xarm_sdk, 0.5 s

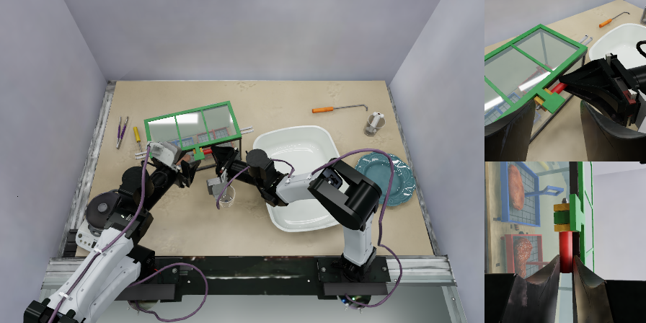R 331 106 140, 42 90 -15, 26 5 97, 15. L 270 162 219, 83 -55 -9, -55 -83 -1, 50. Camera -150 22 976, 47 0 -88, -1 -100 0
right.set_servo_cartesian([331.0, 105.5, 139.6, 99.1, -12.1, 153.2])
right.set_gripper_position(141)
left.set_servo_cartesian([270.5, 162.0, 218.9, -174.4, -84.9, -39.0])
left.set_gripper_position(483)

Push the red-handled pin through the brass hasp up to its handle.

right.set_servo_cartesian([326.7, 95.7, 146.3, 98.2, -12.0, 153.2])
right.set_gripper_position(389)
left.set_servo_cartesian([270.4, 161.9, 218.7, -174.6, -85.0, -38.7])
left.set_gripper_position(482)
